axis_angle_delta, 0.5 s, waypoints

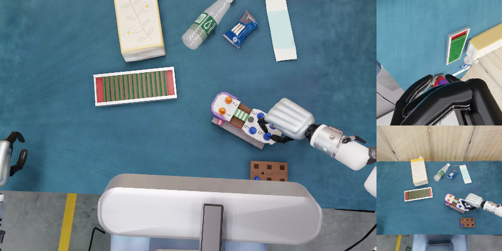R 381 -212 123, -44 41 -80, 68 74 0, 12, tips -20 105 107, -41 117 136, -43 79 92, -54 79 74, -68 84 61. L 320 420 187, 42 -61 -67, 88 9 47, 17, tips 28 97 114, 53 115 133, 49 78 87, 63 78 74, 72 83 55. Camera 209 1 1117, 19 1 -98, 3 -100 0

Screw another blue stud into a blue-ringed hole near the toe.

right position: -0.1 -0.2 -0.1; rotation: -0.74 0.40 -0.54 0.3; gripper: 0.0; thumb: 0.0 0.0 0.1; middle: 0.0 0.0 0.0; ring: 0.0 0.0 0.0
left position: 0.0 0.1 0.0; rotation: 0.41 0.38 -0.83 0.8; gripper: 1.8; thumb: 0.0 0.0 -0.1; index: 0.0 -0.2 -0.1; ring: 0.0 0.0 0.0
